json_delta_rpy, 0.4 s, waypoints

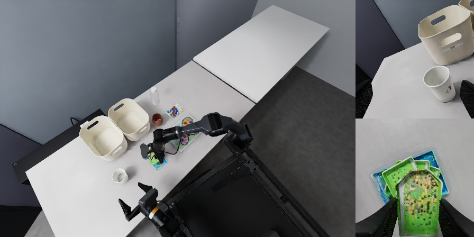R 278 123 72, 6 16 -99, 88 -47 -2, 47. L 180 337 198, 97 18 -18, 8 -87 -48, 100. Camera -7 246 972, 36 -36 -86, -70 -72 1

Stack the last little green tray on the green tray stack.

{"right": {"position": {"x": -2.6, "y": 12.1, "z": -0.2}, "rotation": {"roll": -0.5, "pitch": -0.3, "yaw": -1.7}, "grip": 0.40}, "left": {"position": {"x": 0.0, "y": 0.0, "z": 0.1}}}
